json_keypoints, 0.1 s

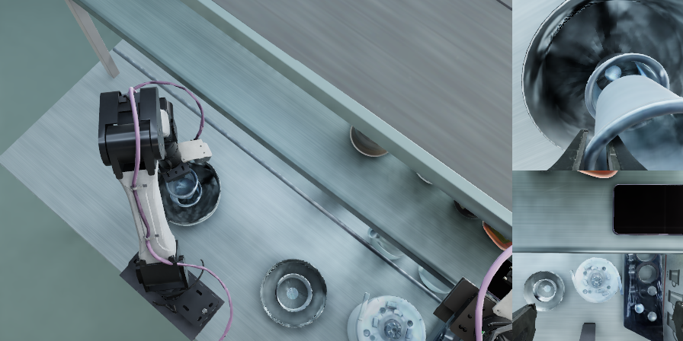R 275 -241 554, 44 0 -90, 3 -100 1, 90. L 205 409 127, -4 -8 -100, -41 -91 9, 11. Camera 44 13 1305, 24 20 -95, 64 -77 0
{"right": {"points": [222.4, -241.2, 662.0, 273.6, -185.9, 553.7, 276.5, -295.5, 554.6]}, "left": {"points": [209.6, 418.4, 246.8, 198.2, 394.6, 128.7, 211.2, 423.1, 125.9]}}

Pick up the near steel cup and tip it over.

{"right": {"points": [219.2, -240.9, 660.3, 271.2, -183.3, 553.7, 271.6, -292.8, 551.0]}, "left": {"points": [210.3, 412.4, 256.2, 202.3, 392.6, 137.7, 210.5, 410.7, 135.8]}}
